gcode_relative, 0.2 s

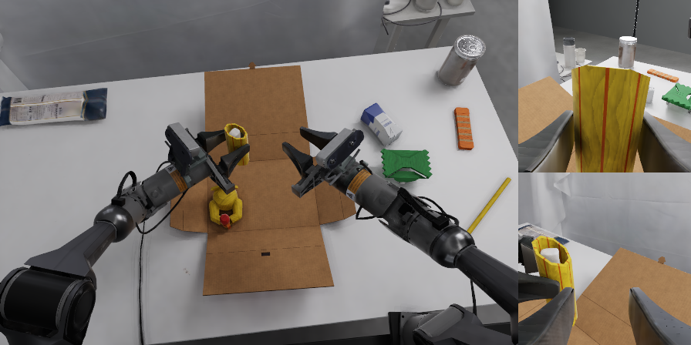R 346 -92 259, 78 60 -20, 61 -80 -1, 39. L 390 22 205, 52 -85 -10, -86 -52 -1, 41. Camera -2 3 875, 43 -3 -90, -12 -99 -3

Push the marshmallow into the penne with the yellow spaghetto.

T1 G91 G1 X-3.4 Y-16.0 Z-5.2 A-0.5 B1.1 C-2.7 S32.9
T2 G91 G1 X0.0 Y0.0 Z0.0 A0.0 B0.0 C0.0 S0.0
